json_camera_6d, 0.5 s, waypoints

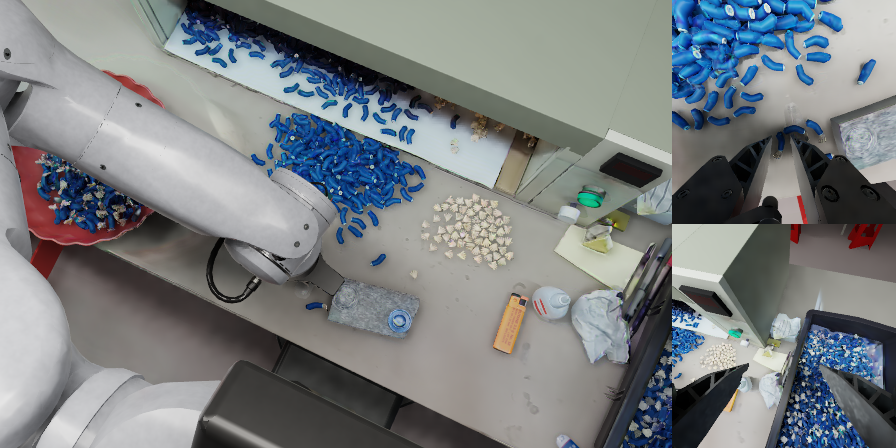R 401 51 675, 10 -36 93, 98 18 -4, 82. L -57 60 906, -1 21 98, 81 58 -11, 21. Camera 914, 0 -21 -98
{"right": {"position": [0.401, 0.051, 0.675], "rotation": [0.151, -0.914, -0.376, 0.983, 0.179, -0.041], "gripper": 0.082}, "left": {"position": [-0.057, 0.060, 0.906], "rotation": [0.587, -0.791, 0.172, 0.809, 0.577, -0.112], "gripper": 0.021}}

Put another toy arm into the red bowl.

{"right": {"position": [0.401, 0.051, 0.675], "rotation": [0.151, -0.914, -0.376, 0.983, 0.179, -0.041], "gripper": 0.082}, "left": {"position": [-0.057, 0.058, 0.901], "rotation": [0.588, -0.791, 0.171, 0.809, 0.575, -0.121], "gripper": 0.000}}
